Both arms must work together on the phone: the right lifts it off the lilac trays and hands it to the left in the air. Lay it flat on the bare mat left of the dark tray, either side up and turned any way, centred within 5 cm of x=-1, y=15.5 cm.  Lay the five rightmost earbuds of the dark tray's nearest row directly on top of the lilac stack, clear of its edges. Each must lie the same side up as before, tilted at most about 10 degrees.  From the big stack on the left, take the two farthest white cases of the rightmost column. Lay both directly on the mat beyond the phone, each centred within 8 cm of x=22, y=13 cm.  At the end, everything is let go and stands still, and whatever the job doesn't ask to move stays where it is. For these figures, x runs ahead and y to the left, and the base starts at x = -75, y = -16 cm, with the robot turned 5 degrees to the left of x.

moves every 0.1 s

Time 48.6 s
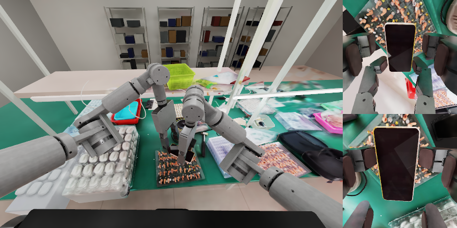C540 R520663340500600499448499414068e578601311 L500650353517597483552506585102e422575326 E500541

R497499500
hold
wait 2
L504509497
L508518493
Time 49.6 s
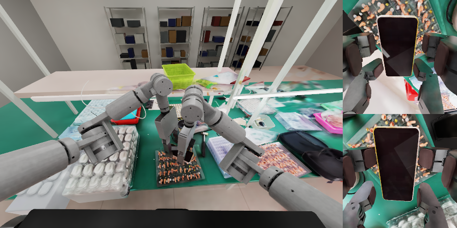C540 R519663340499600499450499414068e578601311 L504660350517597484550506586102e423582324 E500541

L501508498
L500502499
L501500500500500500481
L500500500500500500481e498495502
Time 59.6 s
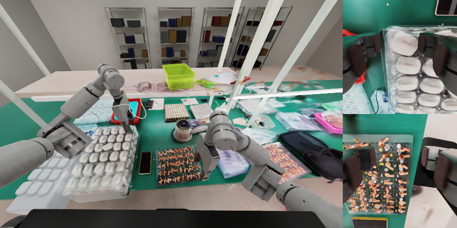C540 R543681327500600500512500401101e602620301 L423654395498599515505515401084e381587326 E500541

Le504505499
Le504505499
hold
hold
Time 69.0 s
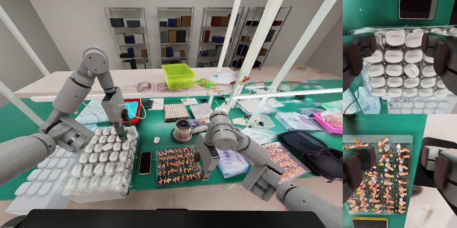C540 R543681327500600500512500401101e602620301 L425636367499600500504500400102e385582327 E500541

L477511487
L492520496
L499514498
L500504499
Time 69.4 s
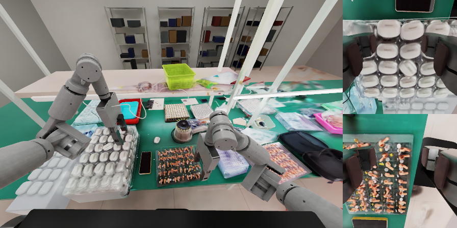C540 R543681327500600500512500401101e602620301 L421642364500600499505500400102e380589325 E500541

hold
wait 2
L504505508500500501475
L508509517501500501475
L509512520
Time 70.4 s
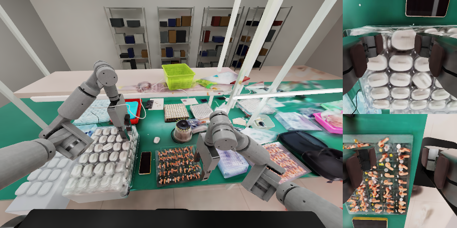C540 R543681327500600500512500401101e602620301 L425650374499600501505501400075e382588325 E500541

L500508503e504507498
L499504506e505503500
L500503509
L499502509
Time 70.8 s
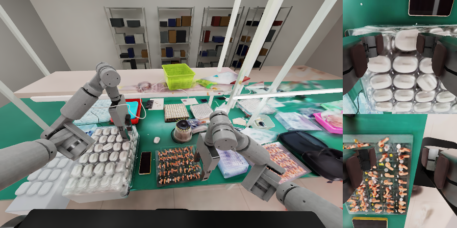C540 R543681327500600500512500401101e602620301 L425653377499600501505501400076e383589325 E500541

L499502509
L499502510
L499502509
L499501505500500500516
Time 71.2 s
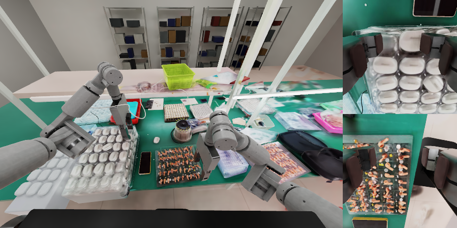C540 R543681327500600500512500401101e602620301 L424654381499600501505501400079e384587326 E500541

L499501501500500500513
L500501500e504504499
Le505504499
hold
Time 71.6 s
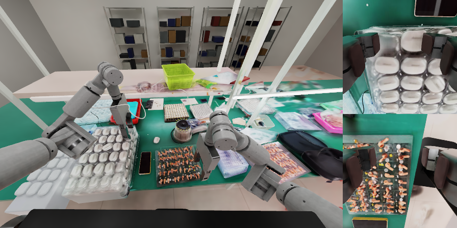C540 R543681327500600500512500401101e602620301 L424654382499600502505502400085e385588326 E500541

hold
hold
L500499494500500500489
L501498489500500500489
L501498488
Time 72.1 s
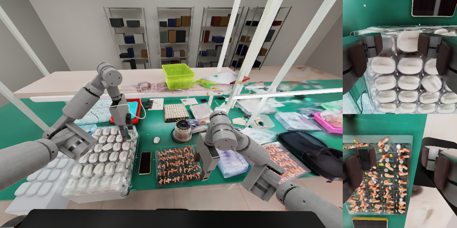C540 R543681327500600500512500401101e602620301 L425653379499600502504502400075e385589325 E500541

L501499488
L501500493
L501500497
L500501503
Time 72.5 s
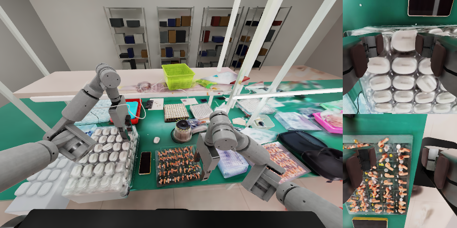C540 R543681327500600500512500401101e602620301 L425653376499600501504502400074e385591324 E500541

L499502508
L498503509
L499503509
L500502505500500500514
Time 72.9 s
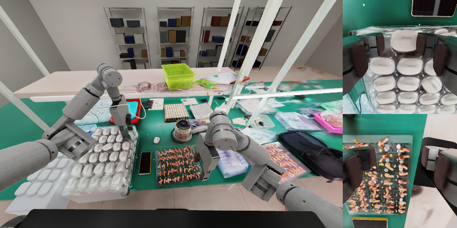C540 R543681327500600500512500401101e602620301 L425654379499600501505501400071e385590325 E500541

L499501501500500500517
Le505503500
Le506502500
L502500499
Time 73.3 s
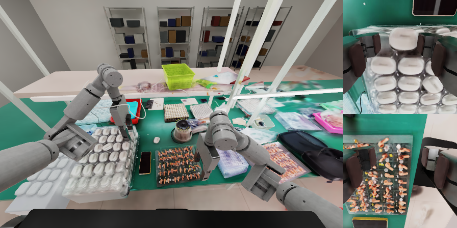C540 R543681327500600500512500401101e602620301 L424655380499600502505502400086e386590325 E500541

hold
hold
hold
hold
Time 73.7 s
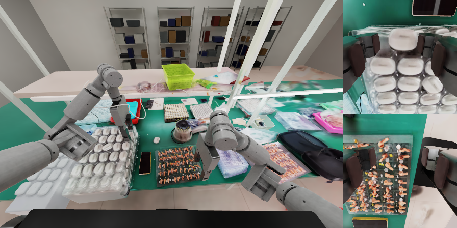C540 R543681327500600500512500401101e602620301 L424655380499600501505502400086e386591325 E500541

hold
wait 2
L501502498
L502504495
L501506496
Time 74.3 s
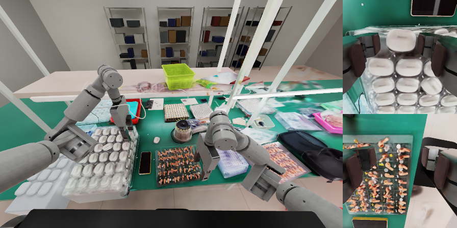C540 R543681327500600500512500401101e602620301 L425656379499600501504501400086e386592324 E500541

L500506499
L500504500
hold
L500500499499500500479
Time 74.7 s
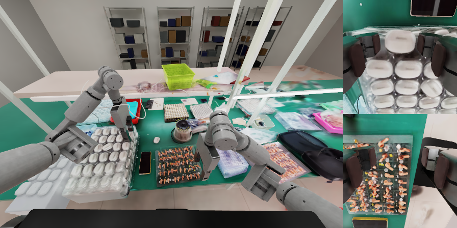C540 R543681327500600500512500401101e602620301 L425657378499600501505501400077e386593324 E500541

L500500498499500500479
L500500499500500500506
L500500499500500500505
hold
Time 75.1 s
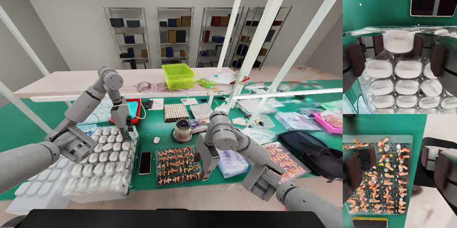C540 R543681327500600500512500401101e602620301 L425657378499600501504501400064e386593324 E500541

hold
L500500500500500500506
hold
L500491500
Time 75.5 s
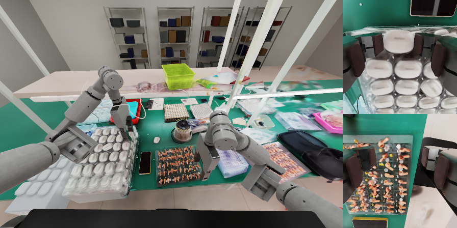C540 R543681327500600500512500401101e602620301 L425657378499600501504501400064e386592324 E500541

L500482500
L510478502
L520476503e523483508
L531485504e529487506
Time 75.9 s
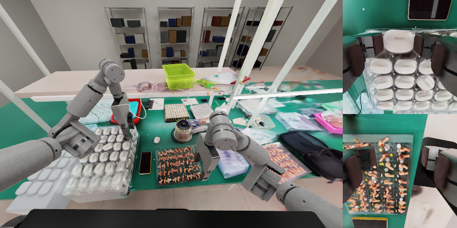C540 R543681327500600500512500401101e602620301 L430649378499600500504501400064e392587326 E500541

L539496505
L531499504
L522499503
L511500501
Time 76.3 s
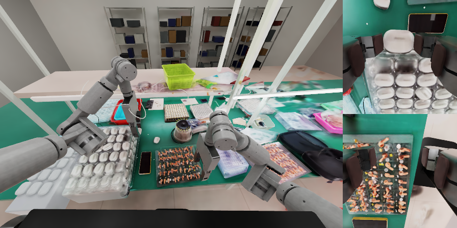C540 R543681327500600500512500401101e602620301 L441648379499600500504500400064e400584327 E500541

L503500500
hold
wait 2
L503507510
L507515519
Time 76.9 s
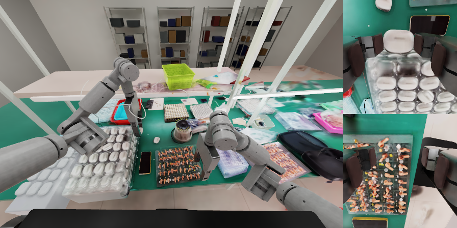C540 R543681327500600500512500401101e602620301 L443651382499600500505500400064e402583328 E500541

L511526529
L515535537
L513548527501499499500
L511555516502499497500
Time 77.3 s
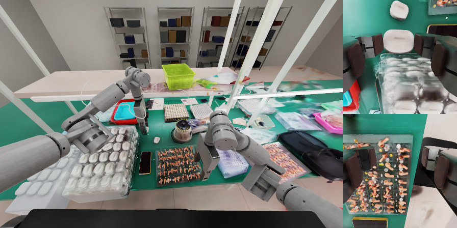C540 R543681327500600500512500401101e602620301 L450663396500600503505503400064e407579328 E500541

L509562506502500496500
L505563500502500496500
L503554497e488526492
L500544496e493514495
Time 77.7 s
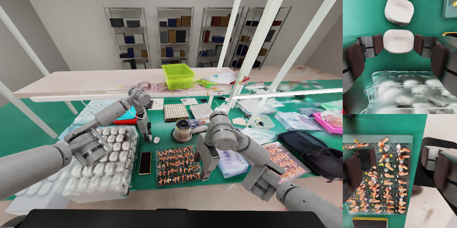C540 R543681327500600500512500401101e602620301 L453690396506600504505504400064e403594324 E500541

L497529499
L499520499
L500509500500500500526
L500503499500500500526
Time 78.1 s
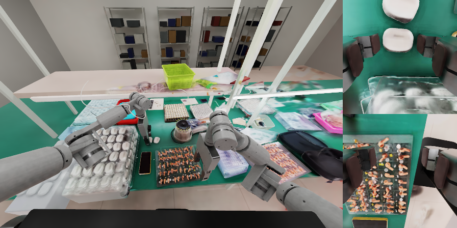C540 R543681327500600500512500401101e602620301 L452698397505600505506505400085e403596323 E500541

L500501499500500500507
hold
hold
hold
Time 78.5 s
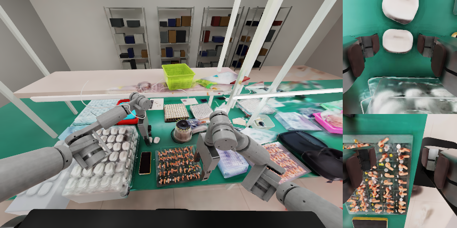C540 R543681327500600500512500401101e602620301 L452698397506600505505505400087e403596323 E500541

hold
hold
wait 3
L500488500
L500476500
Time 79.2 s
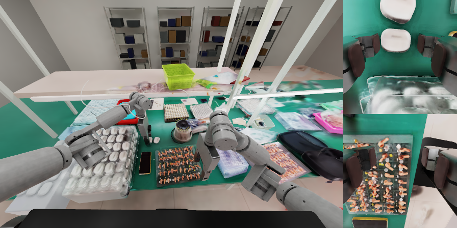C540 R543681327500600500512500401101e602620301 L452697396505600504505504400087e403596323 E500541

L504464495500500500517
L509453491500500500517
L514452486
L517456482
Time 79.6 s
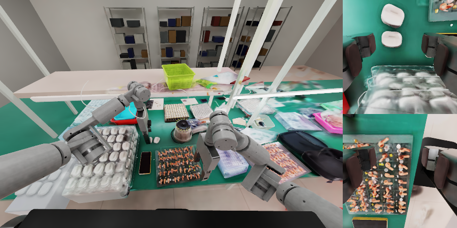C540 R543681327500600500512500401101e602620301 L455677391505600504505504400102e403591325 E500541

L514467486e499489504
L510477491e498490504
L504489496
L501497499
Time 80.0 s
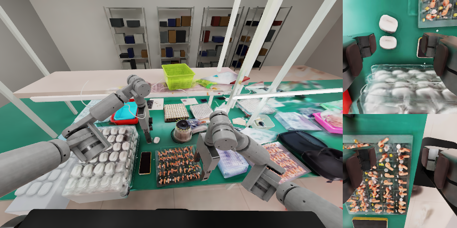C540 R543681327500600500512500401101e603620301 L459669387505600504505504400102e403588326 E500541

hold
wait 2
R501510497500500500460
R502520495500499500460
R503526492500499500483
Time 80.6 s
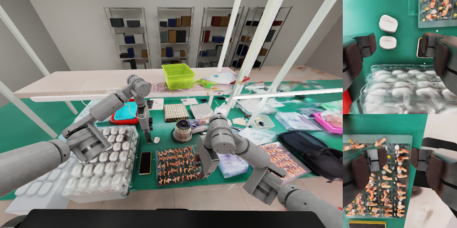C540 R544687326500600500512500401049e604623298 L459669387505600504505504400102e403588326 E500541

R505528491500499500487
R504525493499499500505
R502520497e501512486
R501514499e497511488
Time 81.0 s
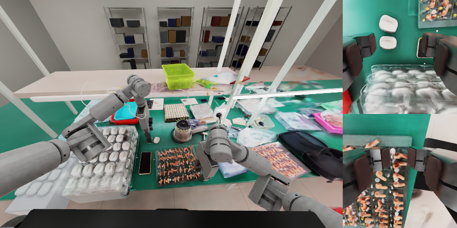C540 R545696324500600500514500401046e607627293 L459669387505600504505504400102e403588326 E500541

R500509497
R500504498
hold
R500502500500500500489
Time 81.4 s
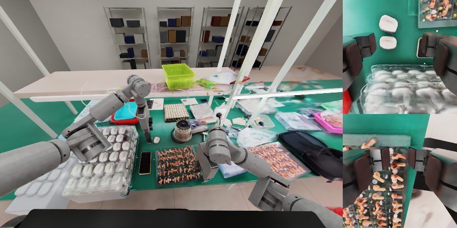C540 R545697324500600499513499401046e607629291 L459669387505600504505504400102e403588326 E500541

R500503500500500500489
R500501500500500500494e494505494
R500500500500500500495e493506493
R499500499500500500506
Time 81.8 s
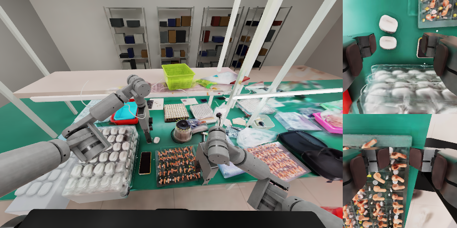C540 R545698324500600500513500401029e606630290 L459669387505600504505504400102e403588326 E500541

hold
hold
hold
hold
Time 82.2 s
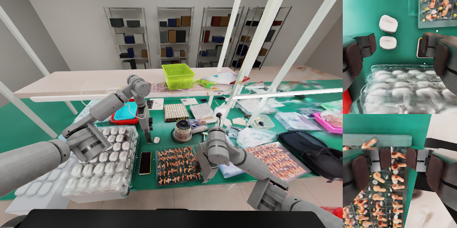C540 R545698324500600500514500401029e605630290 L459669387505600504505504400102e403588326 E500541

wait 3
R501491500
R501482500
R512477502
R524474504
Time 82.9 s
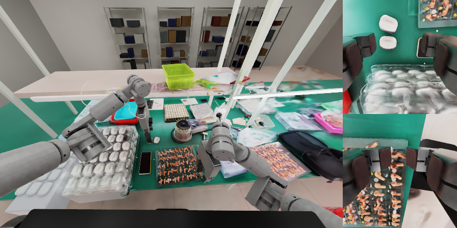C540 R548691323500600499514499401029e605629291 L459669387505600504505504400102e403588326 E500541

R525481505
R522489505e506503497
R513495503e500504495
R502499500
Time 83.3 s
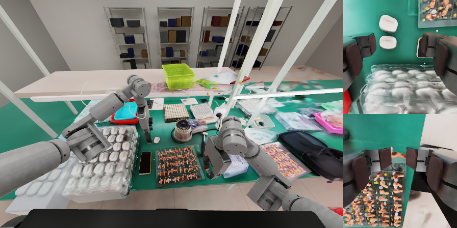C540 R557686325501600500513499401029e608629292 L459669387505600504505504400102e403588326 E500541

hold
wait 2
R509492504
R519484508
R534482516
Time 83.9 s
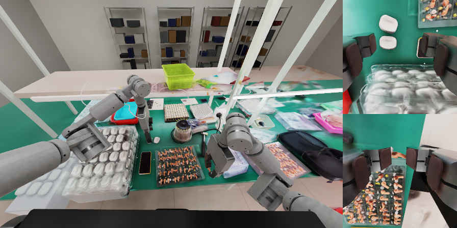C540 R562683327500600499514499401029e611627293 L459669387505600504505504400102e403588326 E500541

R548484522
R555492525e533494499
R560498527e537494495
R561500525
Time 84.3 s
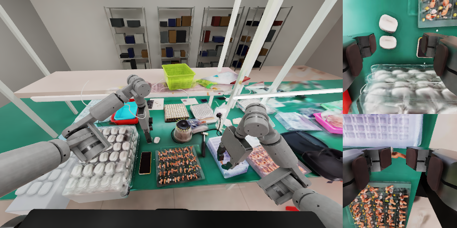C540 R585679337500600500515500401029e625624292 L459669387505600504505504400102e403588326 E500541

R561500525
R561499525
R562499525
R548506520
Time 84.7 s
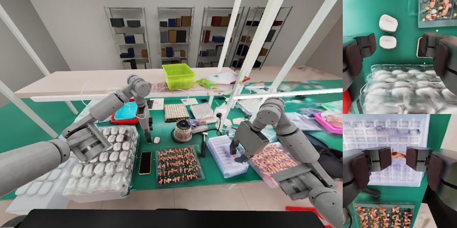C540 R608680346500600500515500401029e640619290 L459669387505600504505504400102e403588326 E500541

R535512514
R519514506
R506514501
R501509500499499500519
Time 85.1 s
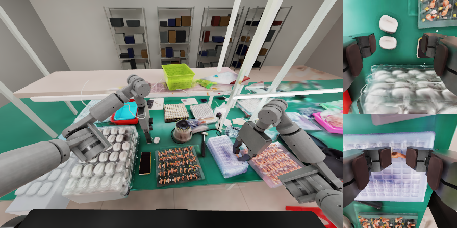C540 R617685350500600500514500401035e645618287 L459669387505600504505504400102e403588326 E500541

R500503499499499500519
R500500500500500500505
hold
hold
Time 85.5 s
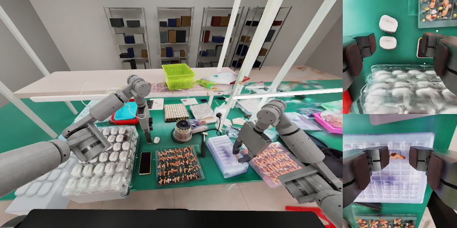C540 R617686349500600499514499401047e645618287 L459669387505600504505504400102e403588326 E500541

hold
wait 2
R497488499
R494476498
R473483491
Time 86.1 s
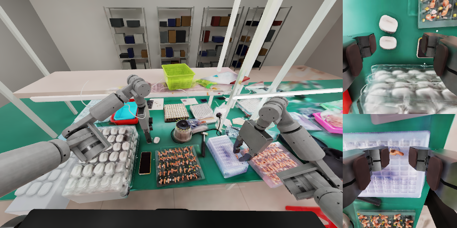C540 R615680348500600499514499401047e643617289 L459669387505600504505504400102e403588326 E500541

R453494483
R443500478
R440501477
R438502476
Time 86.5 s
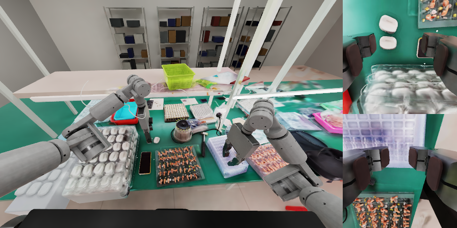C540 R594679341500600499513499401047e631621292 L459669387505600504505504400102e403588326 E500541

R438503477500498500500
R437503477500495501500
R439504476501494501500e451512497
R438504476501495500500e448511495
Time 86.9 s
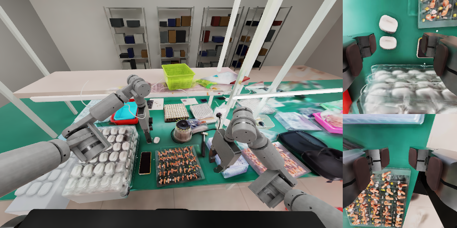C540 R564681331500600500519500402047e610627293 L459669387505600504505504400102e403588326 E500541

R437505475500495500500
R443508481500496500500
R450512486500497500500
R470517492
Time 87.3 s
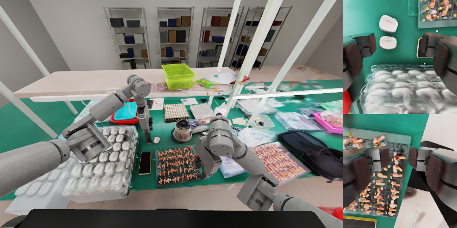C540 R544684325500600500523500403047e595628292 L459669387505600504505504400102e403588326 E500541

R489522496
R499514499
R501503499
hold
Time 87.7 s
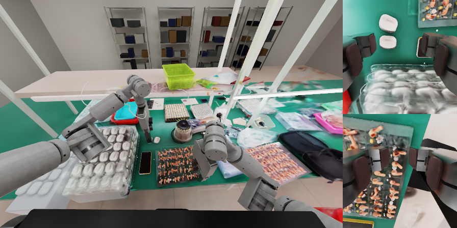C540 R540690323500600500524500403047e595630290 L459669387505600504505504400102e403588326 E500541

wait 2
R500508500
R499515500499500501500
R500516499
R501514499
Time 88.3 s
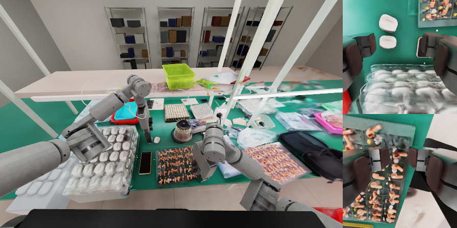C540 R540695324499600500524500403047e597631288 L459669387505600504505504400102e403588326 E500541

R501511499
R501507500
R501503500
hold
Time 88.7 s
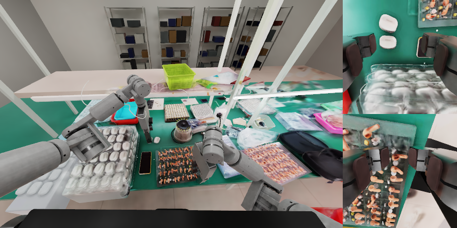C540 R540697324499600499524500403047e599632287 L459669387505600504505504400102e403588326 E500541

R500502500500500500489
R500503500500500500489
R500501499500500500494
hold
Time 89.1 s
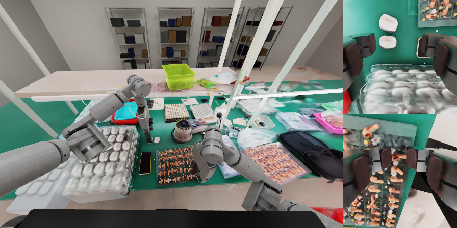C540 R540698324499600500524500403030e599632287 L459669387505600504505504400102e403588326 E500541

R500500500500500500506
hold
hold
R500500500500500500505
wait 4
R500491500
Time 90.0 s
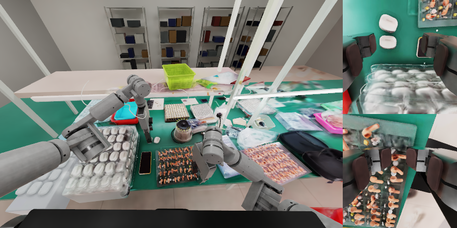C540 R541698323499600499524499403030e599632287 L459669387505600504505504400102e403588326 E500541

R501482500
R512475503
R524473504
R526480505
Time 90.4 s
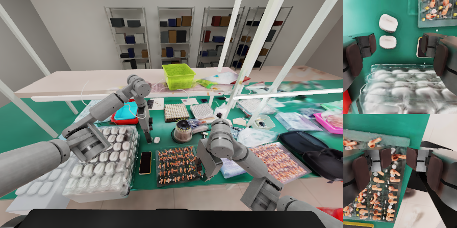C540 R547689324499600499524499403030e600630290 L459669387505600504505504400102e403588326 E500541

R522489505
R512495503
R503498501
hold
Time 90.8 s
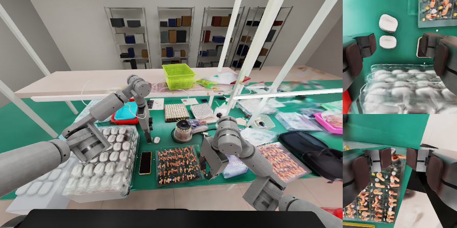C540 R552686325500600499523499403030e603630291 L459669387505600504505504400102e403588326 E500541

hold
R509493504
R517486508
R531484515500501500500
R543484520500502500500
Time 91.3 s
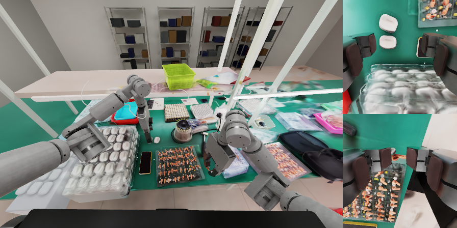C540 R561681329499600499523499403030e608628293 L459669387505600504505504400102e403588326 E500541

R551490523500503500500e529495503
R555497525500504499500e533496499
R556500524500504499500
R558500524500504500500
